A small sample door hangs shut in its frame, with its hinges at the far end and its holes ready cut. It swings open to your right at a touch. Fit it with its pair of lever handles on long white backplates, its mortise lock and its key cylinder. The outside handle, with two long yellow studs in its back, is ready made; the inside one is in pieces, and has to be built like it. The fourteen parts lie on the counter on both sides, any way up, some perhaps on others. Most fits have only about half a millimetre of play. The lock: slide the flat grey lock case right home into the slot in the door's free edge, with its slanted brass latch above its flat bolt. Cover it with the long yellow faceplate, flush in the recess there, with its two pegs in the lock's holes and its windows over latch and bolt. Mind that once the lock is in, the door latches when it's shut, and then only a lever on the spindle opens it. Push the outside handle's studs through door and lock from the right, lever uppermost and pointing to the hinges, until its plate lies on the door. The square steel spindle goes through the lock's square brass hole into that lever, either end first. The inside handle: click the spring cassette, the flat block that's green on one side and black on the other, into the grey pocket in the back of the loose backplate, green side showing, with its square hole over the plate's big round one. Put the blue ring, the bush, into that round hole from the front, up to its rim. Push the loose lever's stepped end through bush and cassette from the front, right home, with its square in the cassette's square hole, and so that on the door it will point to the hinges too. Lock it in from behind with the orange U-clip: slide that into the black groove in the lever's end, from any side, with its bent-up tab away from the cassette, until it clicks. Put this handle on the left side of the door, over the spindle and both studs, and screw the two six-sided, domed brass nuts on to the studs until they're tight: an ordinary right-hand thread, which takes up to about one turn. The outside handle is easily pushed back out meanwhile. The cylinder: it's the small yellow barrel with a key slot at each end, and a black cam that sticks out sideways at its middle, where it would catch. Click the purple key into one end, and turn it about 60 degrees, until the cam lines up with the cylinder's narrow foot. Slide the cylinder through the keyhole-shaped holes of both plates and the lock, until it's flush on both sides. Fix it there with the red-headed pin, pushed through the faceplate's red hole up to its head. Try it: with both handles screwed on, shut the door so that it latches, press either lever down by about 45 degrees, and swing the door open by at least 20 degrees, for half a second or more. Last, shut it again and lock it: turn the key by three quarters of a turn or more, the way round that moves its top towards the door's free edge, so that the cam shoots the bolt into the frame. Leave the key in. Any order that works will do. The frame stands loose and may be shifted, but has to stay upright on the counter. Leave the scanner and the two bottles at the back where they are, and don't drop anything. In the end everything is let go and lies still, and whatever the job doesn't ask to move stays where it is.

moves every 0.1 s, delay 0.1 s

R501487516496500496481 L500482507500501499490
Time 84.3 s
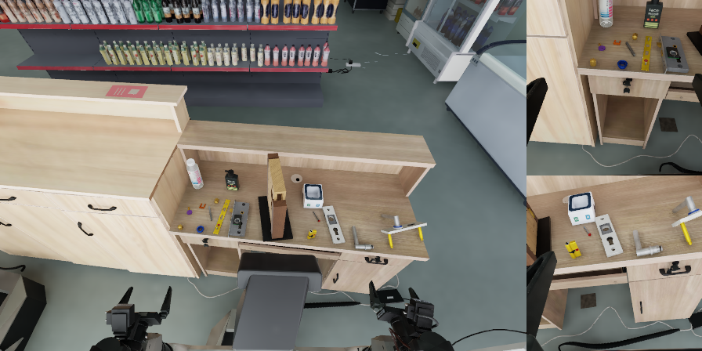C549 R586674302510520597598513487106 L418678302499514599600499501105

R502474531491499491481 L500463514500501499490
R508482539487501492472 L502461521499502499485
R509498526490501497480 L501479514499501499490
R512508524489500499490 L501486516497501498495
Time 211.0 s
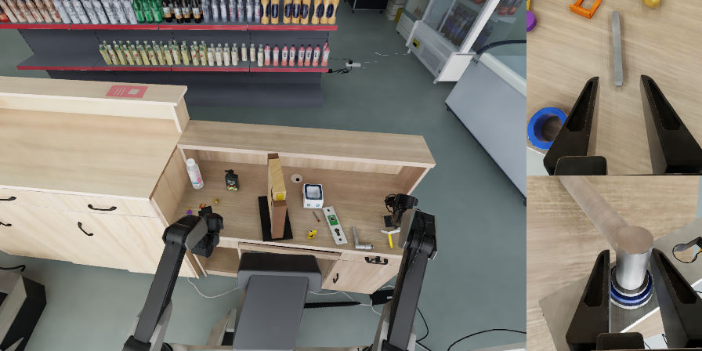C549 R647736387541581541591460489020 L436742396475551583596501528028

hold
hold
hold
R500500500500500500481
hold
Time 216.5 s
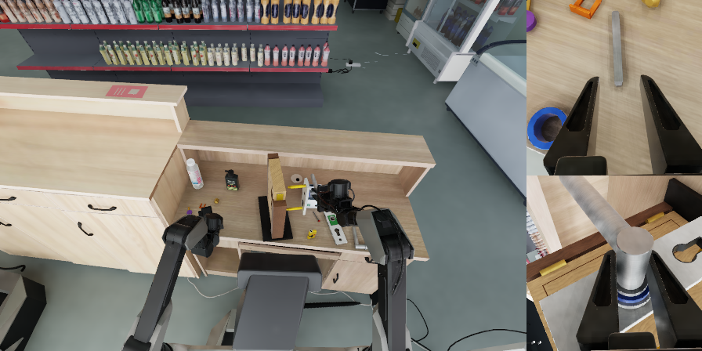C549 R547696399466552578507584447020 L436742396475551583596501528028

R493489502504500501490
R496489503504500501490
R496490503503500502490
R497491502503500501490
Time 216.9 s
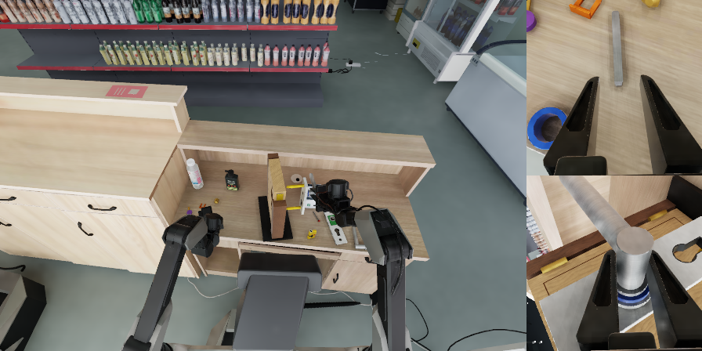C549 R546696400466551579506585447020 L436742396475551583596501528028

R497491502503500501490
R497492502
R499493501
R499494501
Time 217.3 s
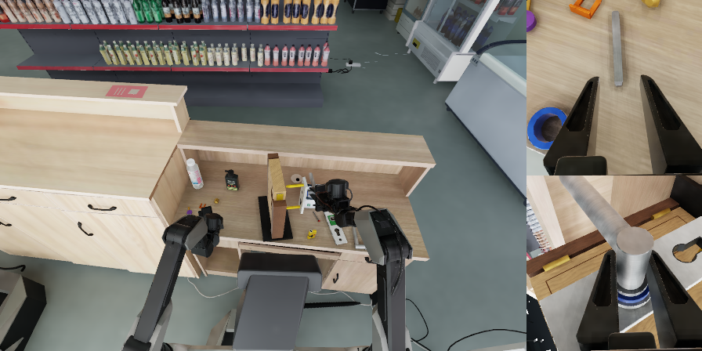C549 R545695400466550579506586449020 L436742396475551583596501528028

R500495501
R500498501
hold
hold
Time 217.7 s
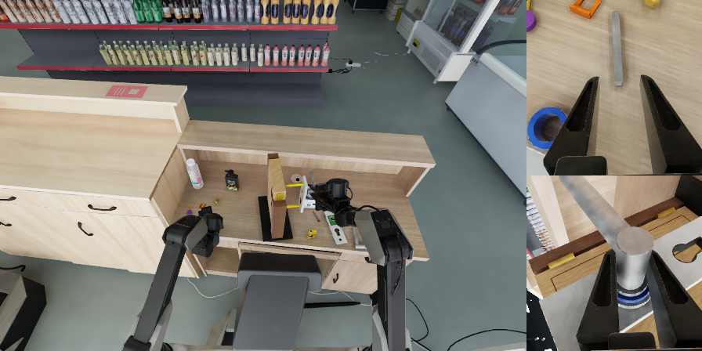C549 R545694400465549580505586450020 L436742396475551583596501528028

hold
R500503499499499501490
R499505498499498502490
R497504498
R496504498
R497504499
R498505499
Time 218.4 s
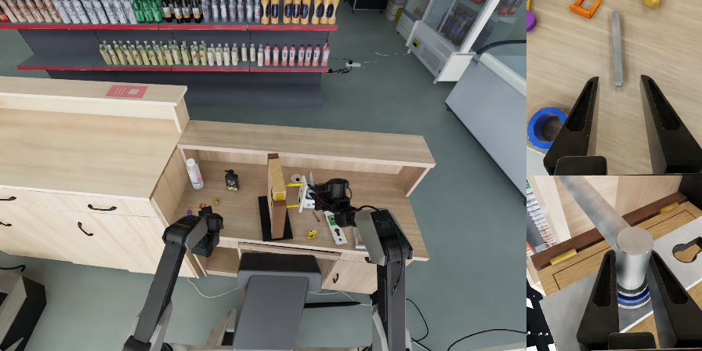C549 R544693400463548580505586450020 L436742396475551583596501528028

R499504499
R499504499
R499504499
R499504499
R500504499
R500503499
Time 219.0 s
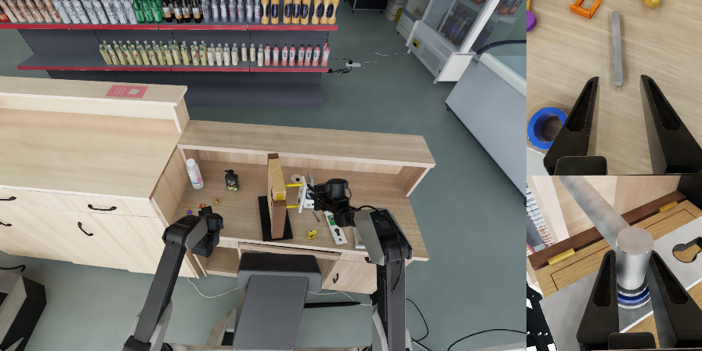C549 R544694400463549579505586449020 L436742396475551583596501528028

hold
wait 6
R498500499
R497501498
R495500499
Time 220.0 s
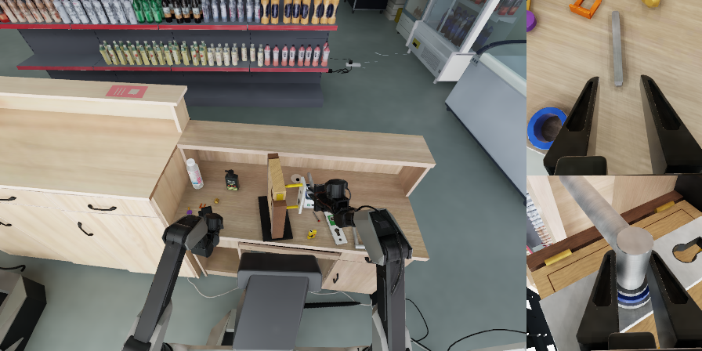C549 R543695399463549579505586449020 L436742396475551583596501528028

R495498500
R495498501
R494498500
R493499500
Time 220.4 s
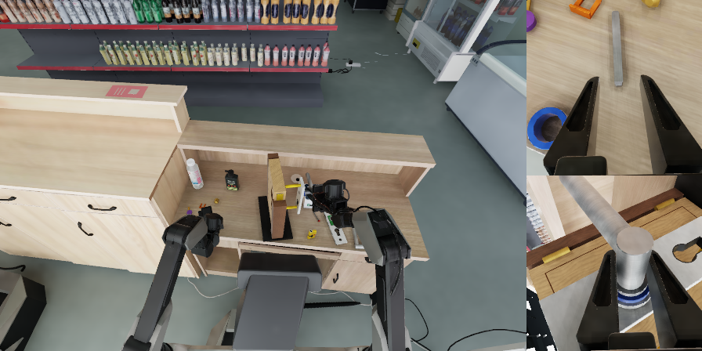C549 R542695399464549579505586449020 L436742396475551583596501528028

R492499499
R490499499
R487499498
R500500500500500500490
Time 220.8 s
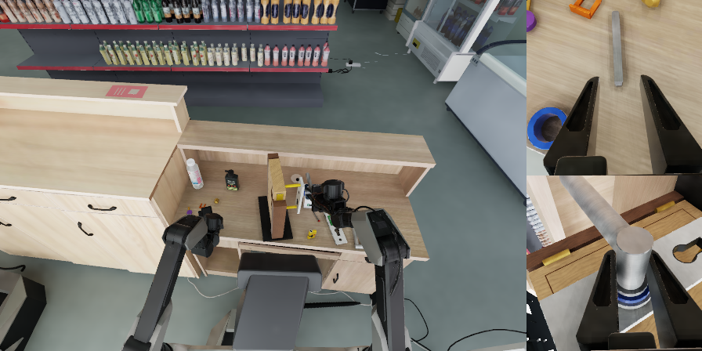C549 R542695399467550580505586449020 L436742396475551583596501528028

hold
hold
hold
R499498500
R500497501
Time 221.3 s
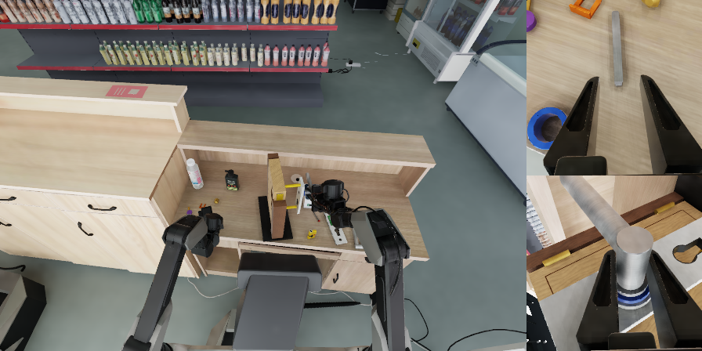C549 R542695399466550580505586448020 L436742396475551583596501528028

R497498500
R494498499
R492498499
R490498499
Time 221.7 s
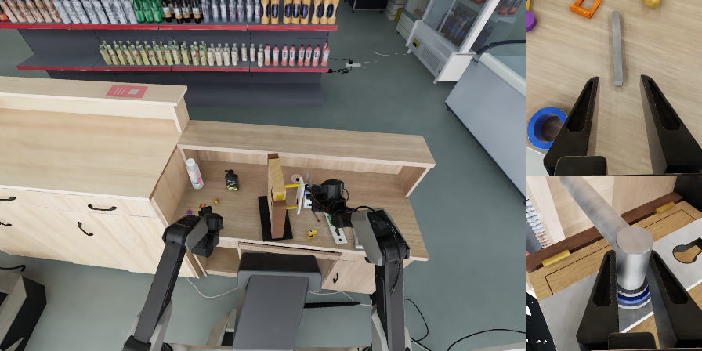C549 R542695399467550580504585448020 L436742396475551583596501528028

R487498498
R484498498
R500500500500500500490
R500500500500500500490
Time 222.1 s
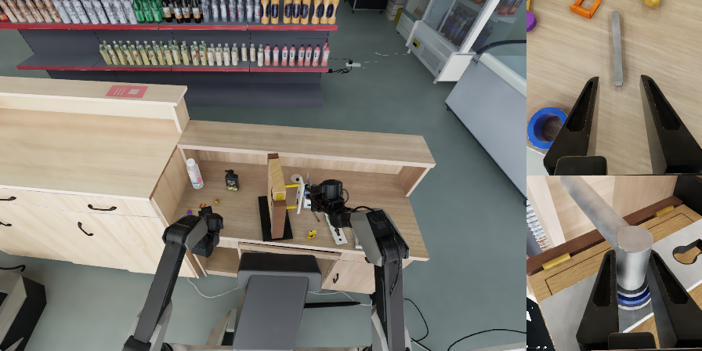C549 R542695400469550581504585448020 L436742396475551583596501528028

hold
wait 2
R503499500
R507499501
R509499501
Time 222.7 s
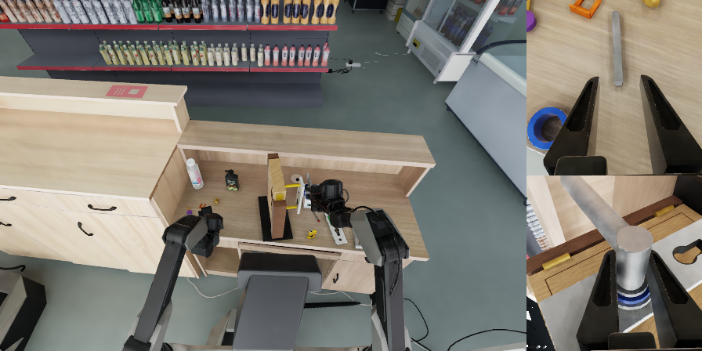C549 R542695399468550580504585448020 L436742396475551583596501528028

R509496502501500500490
R509495502502500499490
R504495502
R499496501
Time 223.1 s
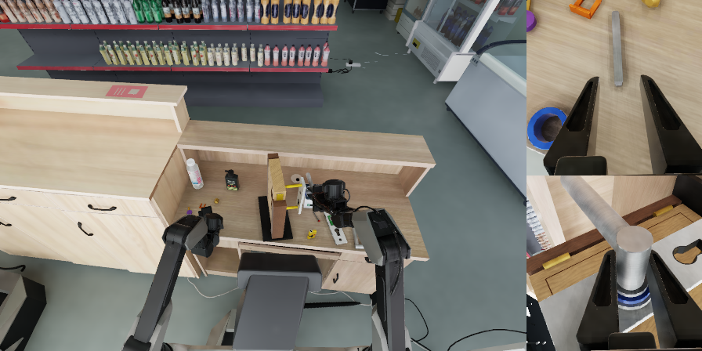C549 R543695400467550580505586448020 L436742396475551583596501528028

R498496501
R499496501
R501496502
R502497502
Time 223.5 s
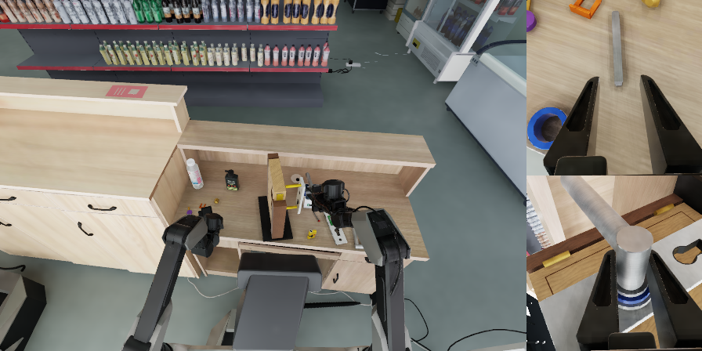C549 R543695399467550580505586449020 L436742396475551583596501528028

R502497502
R502497502
R501497501
R501498501
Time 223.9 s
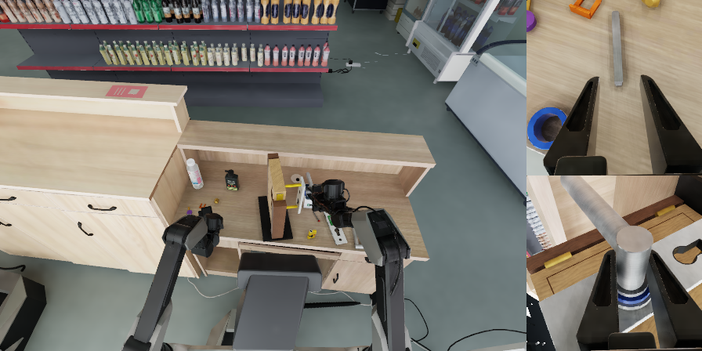C549 R543694400468550581505586449020 L436742396475551583596501528028

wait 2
R499500499
R498501498
R496502498
R494502498
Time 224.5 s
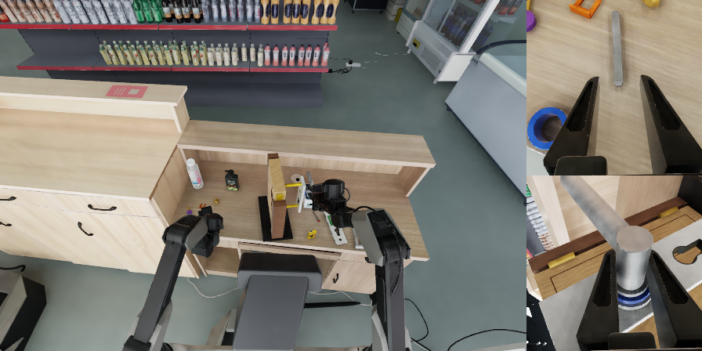C549 R543694400468549581505587450020 L436742396475551583596501528028

R492502498
R491502498
R492503498
R490503497
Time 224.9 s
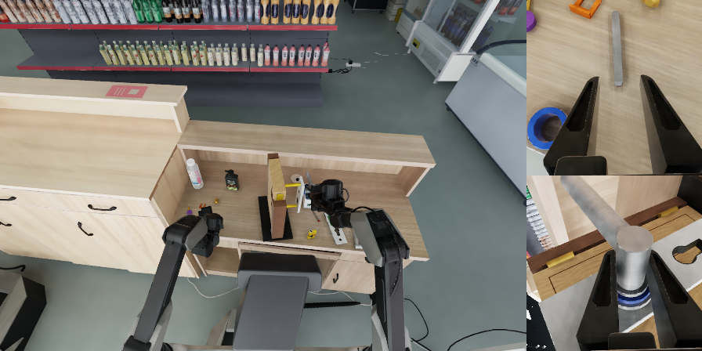C549 R542694400470549582505586450020 L436742396475551583596501528028

R487503497
R486503497
R500500500500500500490
hold
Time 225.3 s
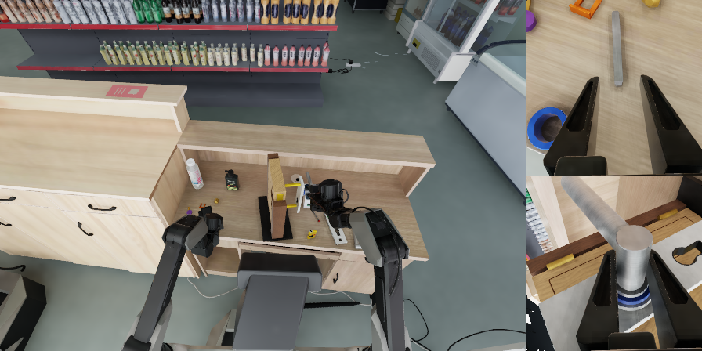C549 R542694400472549582505586450020 L436742396475551583596501528028

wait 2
R500501500
R502502500498499500490
R500503499
R499503498
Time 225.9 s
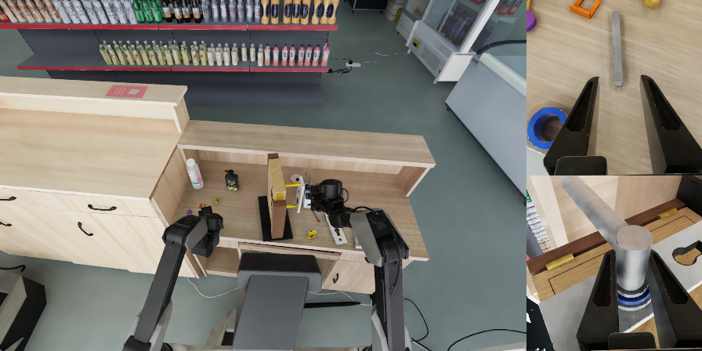C549 R542694400470550581505586449020 L436742396475551583596501528028

R498503498
R499503498
R498503498
R498502499
R497500499
R497499499500501500490
R497499498
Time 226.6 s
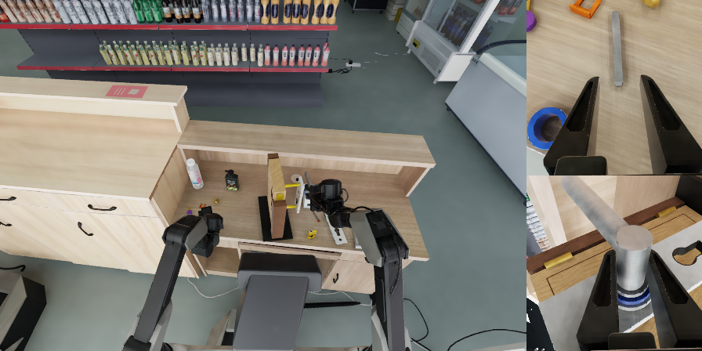C549 R541694400471550581505586449020 L436742396475551583596501528028

R497500498
R497501499
R495502499
R493502499
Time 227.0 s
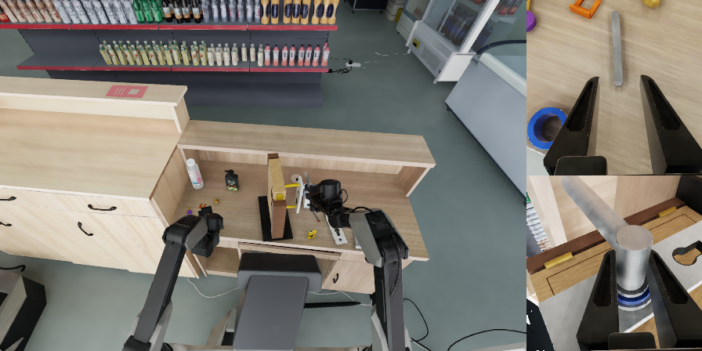C549 R541694399471550582505586449020 L436742396475551583596501528028

R491502498
R492502498
R491502499
R490502499
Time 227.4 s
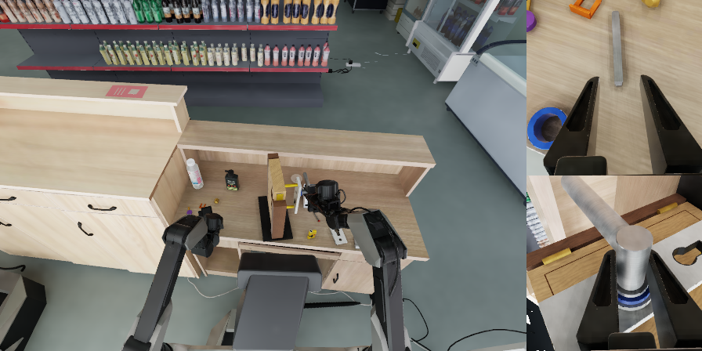C549 R539694399471550582505586449020 L436741396475551583596501528028

R491502498
R492502498
R491502499
R491502499
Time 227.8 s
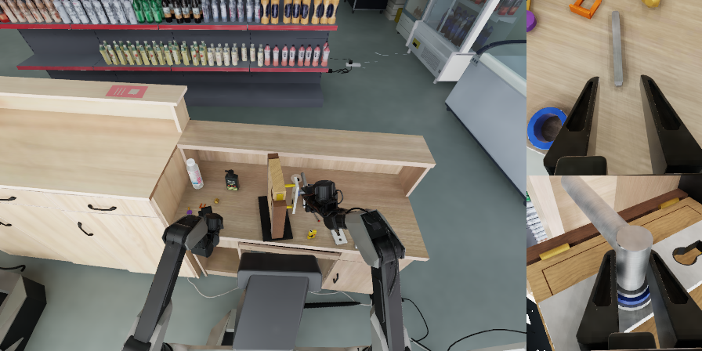C549 R536694399471550582505586449020 L436741396475551583596501528028

R491502498
R491502498
R491502498
R491502498
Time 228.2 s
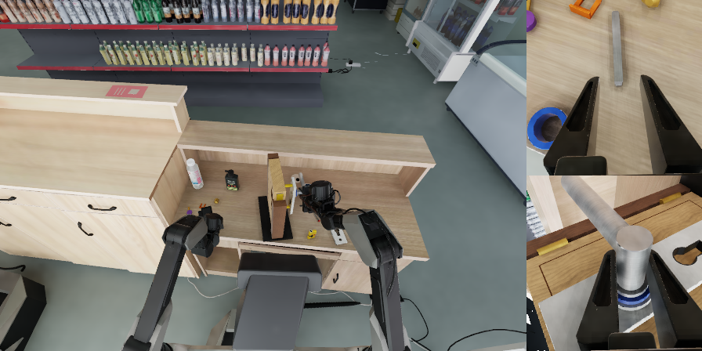C549 R533694398471550582505586449020 L436741396475551583596501528028

R491501498
R491502498
R490502498
R490501498
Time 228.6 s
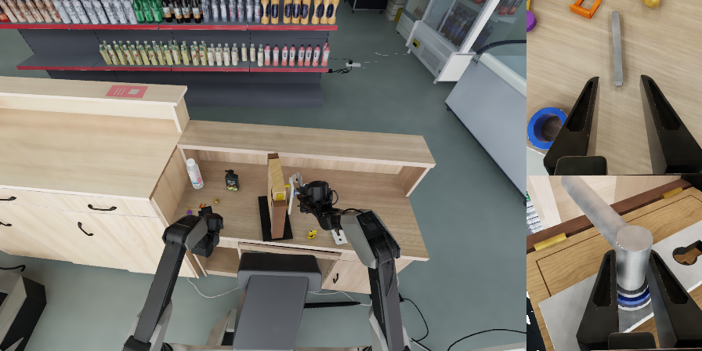C549 R531694398472550582505586449020 L436741396475551583596501528028

R491501498
R491501498
R489501498
R490501498
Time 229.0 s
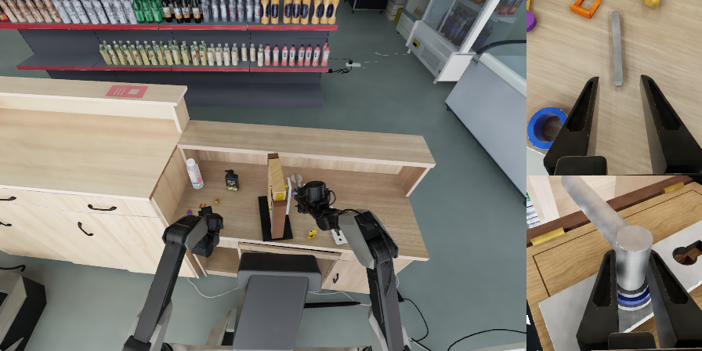C549 R529694398472550582505586449020 L436741396475551583596501528028

R490502498
R490501498
R492501498
R493501498499499500490
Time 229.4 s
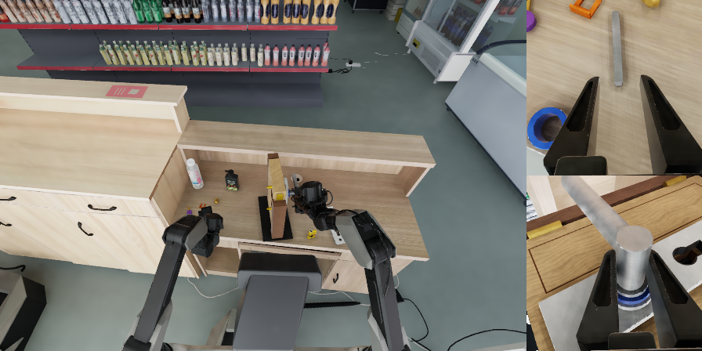C549 R526694398472550582505586449020 L436741396475551583596501528028

R493501497499498501490
R492501497
R491501497
R490500496
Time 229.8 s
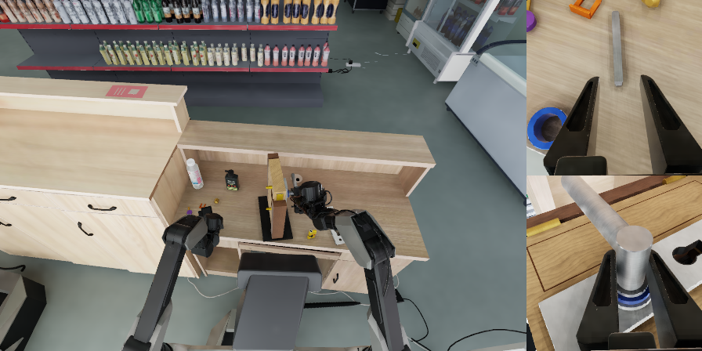C549 R526694398471550582505586449020 L436741396475551583596501528028

R489500496500498501490
R489500496500497501490
R487500495500497501490
R486500495500496501490
R484500494500496501490
R484499494500496501490
R500500500500500500490
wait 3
R498500500500500500509 L501501501500499501500
R499500500 L502501501500498501500
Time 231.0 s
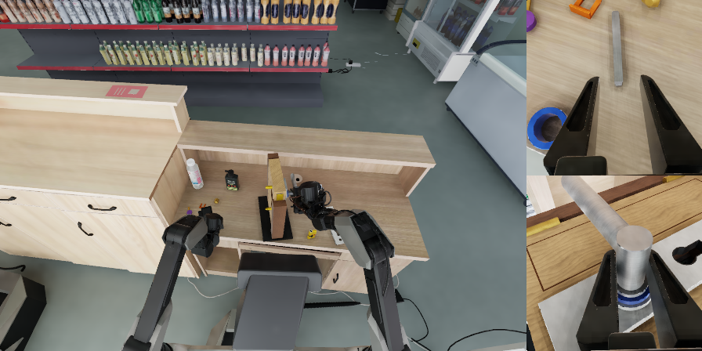C549 R526694398471550582504586449020 L436741396474550582596502529028

R499500499500500500515 L502501501
R499500499500500500515
R500502499499500499509
R501506499
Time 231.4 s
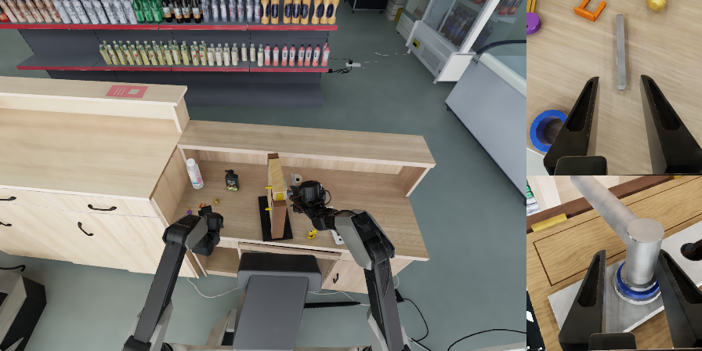C549 R525692398471549582504587450035 L435741397473550582595502531028

R501506499
R501506499
R501506499
R504499491
R508492482
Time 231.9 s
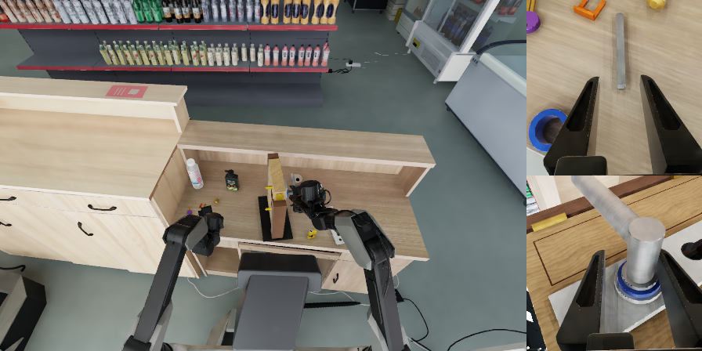C549 R525693397471550582504586449035 L435742396473550582595502531028

R516487477501498496500
R522484476503496492500
R528489478503494488500
R531494481502493486500
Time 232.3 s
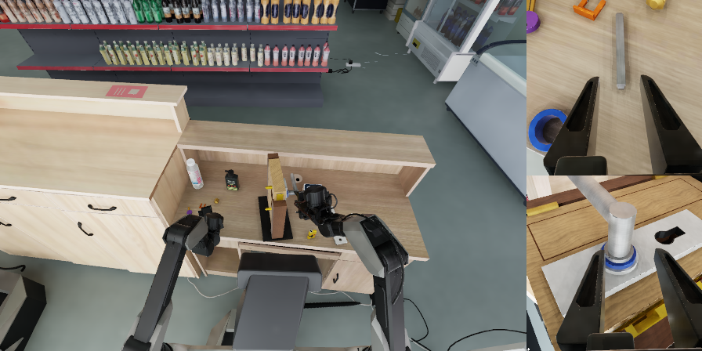C549 R531690387471552580518585451035 L435742396472550582595502531028

R532496483502493485500
R531497483502493484500
R531497483502494485500
R531497483502494485500
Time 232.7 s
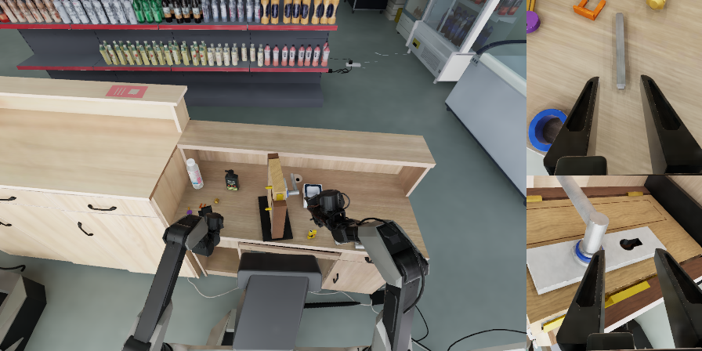C549 R543690379475557578546578458035 L435742396472550582595502531028

R531498483502493485500
R531498483502493485500
R532498483502494484500
R531498482502494485500
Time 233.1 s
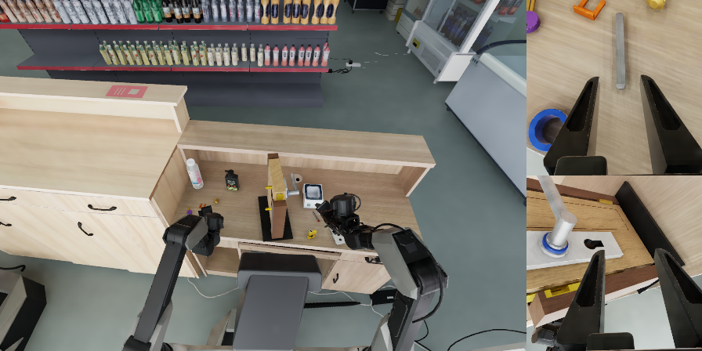C549 R553690373479561577568566466035 L435742396473550582595502531028

R531498482502494485500
R532498483502494485500
R531498483502493485500
R531498482502494484500
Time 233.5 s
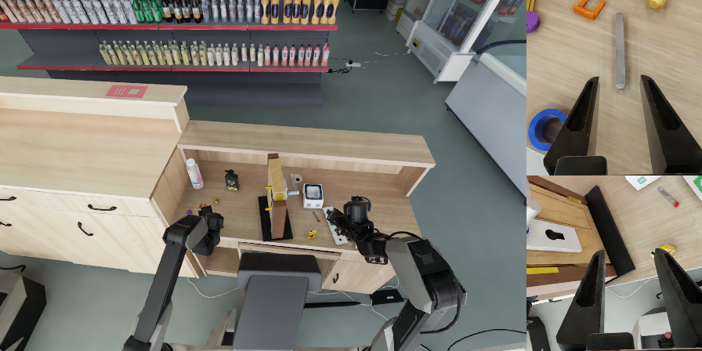C549 R563690367484563576583551476035 L435742396473550582595502531028

R531498482502494484500
R531498482502494485500
R532498482502494485500
R532499482502494485500
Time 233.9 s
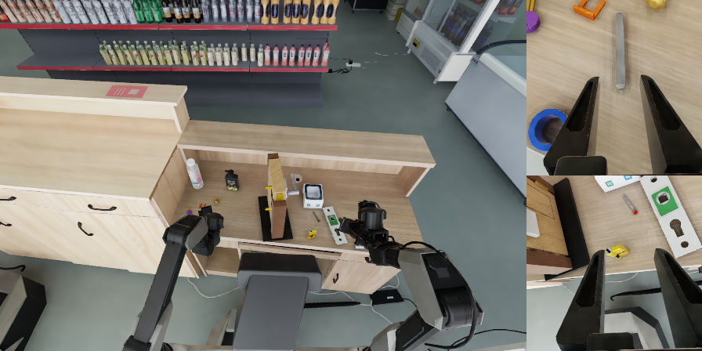C549 R573690360490564576595530487035 L435742396473550582595502531028

R521499488501498492500
R519498490501498493500
R519499489502496490500
R520499489501497490500
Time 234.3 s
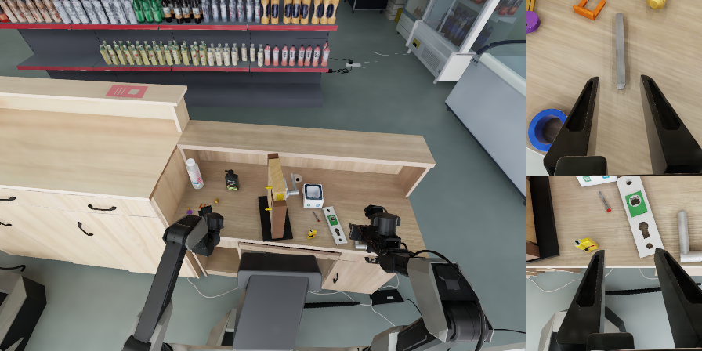C549 R582689355494564576599514495035 L435742396473550582595502531028

R512499493501499495500
R511499494501499496500
R510501493500498495500
R511500494500499495500
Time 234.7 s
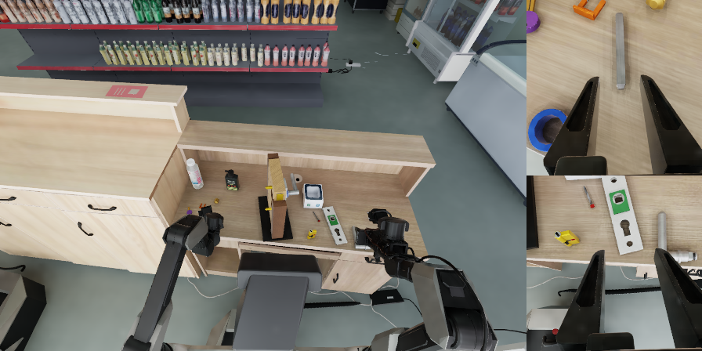C549 R585689353496564577600508498035 L435742396473550582595502531028

R509500494501499496500
R509501494500499497500
R509500494500499496500
R509500495501499496500
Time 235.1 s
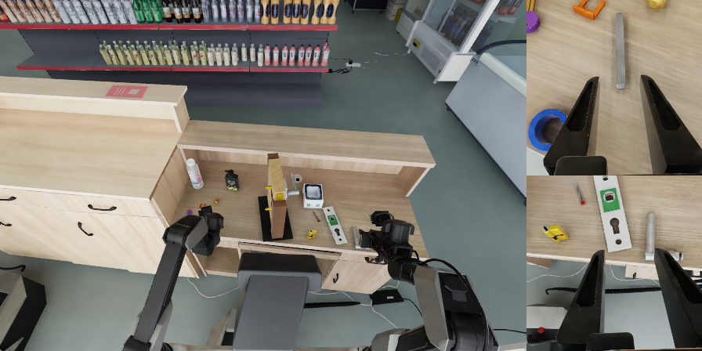C549 R587689351498564577600502501035 L435742396473550582595502531028

R507501495
R505501497
R503500498
hold
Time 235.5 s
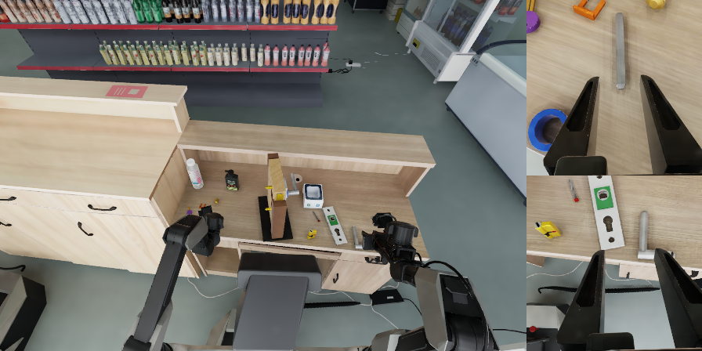C549 R589689350498563577600501502035 L435742396473550582595502531028

hold
hold
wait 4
L498507504
L496512507
